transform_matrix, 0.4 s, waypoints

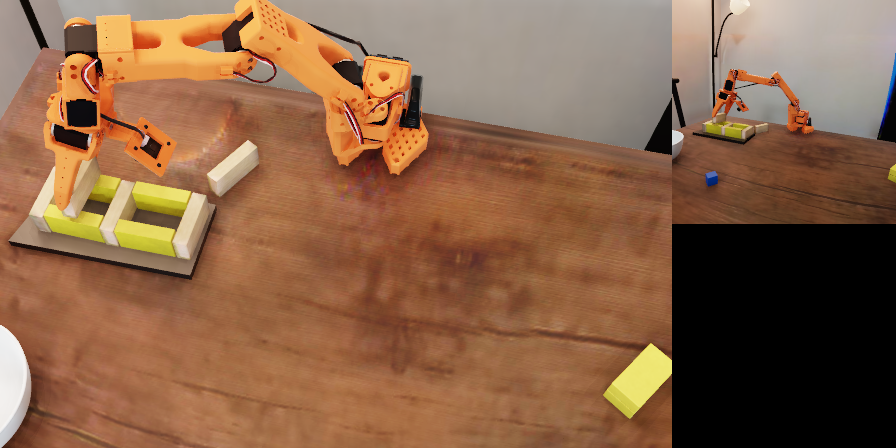R 124 -268 67, 7 -19 -98, -100 1 -8, 60. Camera 529 74 700, -52 -11 -84, -21 98 0
matrix: -0.024 -0.997 0.073 0.124 -0.981 0.009 -0.193 -0.268 0.192 -0.076 -0.978 0.067; gripper: 0.060

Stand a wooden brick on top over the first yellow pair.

gripper: 0.073
